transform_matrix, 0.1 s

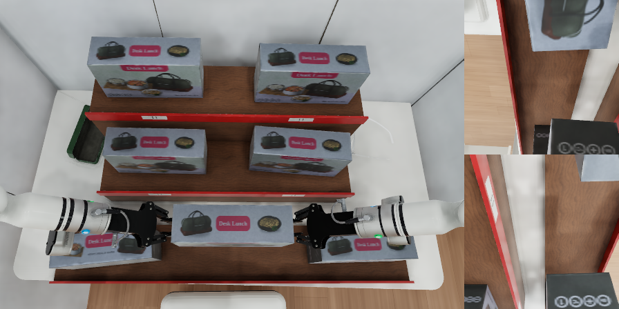R 256 -140 254, 2 78 -63, -100 1 -2, 23. L 256 124 255, -3 -78 -62, 100 1 -5, 23. Camera 161 13 955, 35 -3 -94, 0 -100 3
right matrix: 0.008 -1.000 0.017 0.256 -0.632 0.008 0.775 -0.140 -0.775 -0.017 -0.631 0.254; gripper: 0.023
left matrix: -0.041 0.999 -0.025 0.256 0.623 0.006 -0.782 0.124 -0.781 -0.048 -0.622 0.255; gripper: 0.023

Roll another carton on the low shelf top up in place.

right matrix: 0.030 -0.999 0.015 0.252 -0.721 -0.011 0.693 -0.128 -0.693 -0.032 -0.721 0.248; gripper: 0.024
left matrix: -0.019 0.999 -0.031 0.252 0.713 -0.008 -0.701 0.108 -0.700 -0.035 -0.713 0.247
